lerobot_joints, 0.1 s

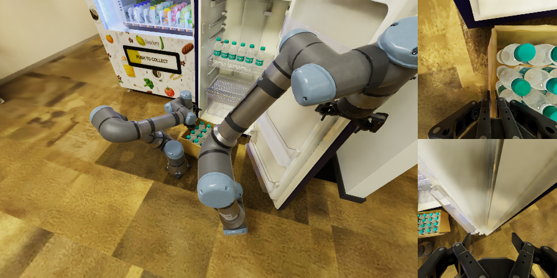R joints -139 -76 -44 -130 110 -46, 151 -453 727, 47 -1 -88, 0 -100 2, 88. L joints 83 -125 142 -106 -90 -16, 245 324 144, -1 -1 -100, 16 -99 1, 12. Camera -402 -397 1095, 52 43 -74, 63 -77 0
{"right_j1.pos": -138.7, "right_j2.pos": -76.2, "right_j3.pos": -44.1, "right_j4.pos": -129.9, "right_j5.pos": 110.1, "right_j6.pos": -45.6, "right_grip.pos": 100, "left_j1.pos": 83.0, "left_j2.pos": -125.1, "left_j3.pos": 141.6, "left_j4.pos": -106.3, "left_j5.pos": -90.4, "left_j6.pos": -16.0, "left_grip.pos": 14}

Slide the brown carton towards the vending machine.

{"right_j1.pos": -138.7, "right_j2.pos": -76.2, "right_j3.pos": -44.1, "right_j4.pos": -129.9, "right_j5.pos": 110.1, "right_j6.pos": -45.6, "right_grip.pos": 100, "left_j1.pos": 88.0, "left_j2.pos": -123.5, "left_j3.pos": 140.8, "left_j4.pos": -107.1, "left_j5.pos": -90.1, "left_j6.pos": -11.3, "left_grip.pos": 0}
